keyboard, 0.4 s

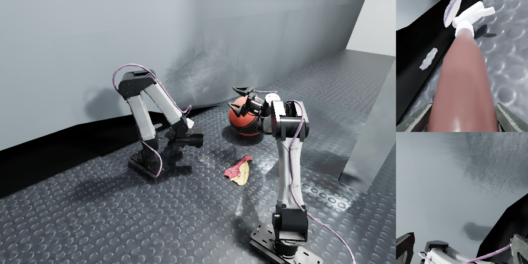R 158 408 939, -82 -23 52, -13 97 22, 82. L -106 613 941, -16 43 89, 82 56 -12, 51. Camera 691, 0 54 84, 100 0 0

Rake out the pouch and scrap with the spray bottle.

L> w1 x40
